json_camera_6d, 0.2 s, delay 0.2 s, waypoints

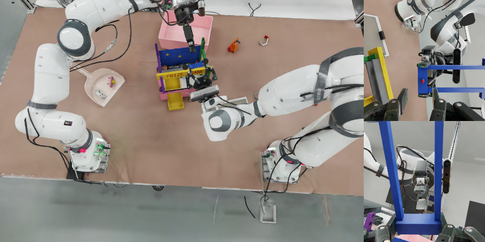R 69 -256 871, -26 -96 7, 94 -27 -20, 61. L 46 -318 860, 26 95 19, -12 23 -97, 38. Camera 1090, 1 -32 -95
{"right": {"position": [0.069, -0.256, 0.871], "rotation": [-0.208, -0.018, -0.978, 0.942, -0.272, -0.195], "gripper": 0.061}, "left": {"position": [0.046, -0.318, 0.860], "rotation": [0.959, -0.224, -0.173, -0.120, 0.229, -0.966], "gripper": 0.038}}

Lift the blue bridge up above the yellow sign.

{"right": {"position": [0.063, -0.256, 0.876], "rotation": [-0.203, -0.026, -0.979, 0.944, -0.272, -0.188], "gripper": 0.020}, "left": {"position": [0.044, -0.318, 0.863], "rotation": [0.959, -0.226, -0.172, -0.119, 0.229, -0.966], "gripper": 0.039}}
